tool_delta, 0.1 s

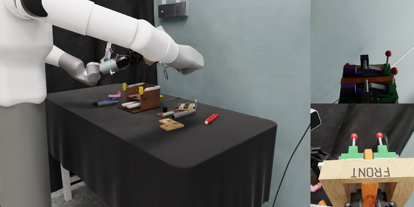R 5 92 1242, -45 -7 89, 80 -47 37, 20. L -61 92 1255, 94 -32 12, -19 -77 -61, 16. Camera 360, 0 26 97, 100 1 0

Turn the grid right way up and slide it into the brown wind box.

R499499500500500500480 L500500500500500500511
